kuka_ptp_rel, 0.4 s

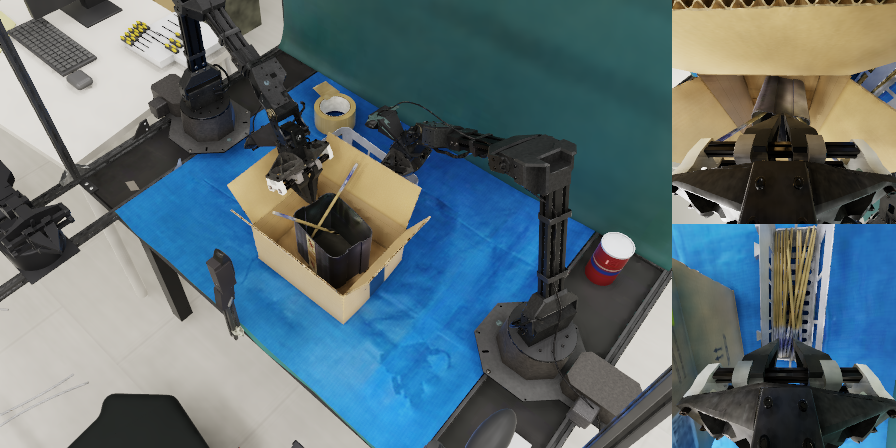R joints -21 22 11 18 39 -29, 139 -5 69, -6 38 -92, 100 -5 -9, 19. L joints -9 4 20 1 46 169, -65 50 143, -4 -33 -94, 100 2 -5, 0. Camera -617 -523 1074, 46 41 -79, 67 -74 0

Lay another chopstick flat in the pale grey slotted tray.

R: PTP_REL {A1 -1.87, A2 -5.37, A3 -6.22, A4 3.54, A5 12.57, A6 15.44}
R: GRIP(20.1)
L: PTP_REL {A1 -0.02, A2 -0.04, A3 -0.12, A4 0.01, A5 0.15, A6 -0.02}
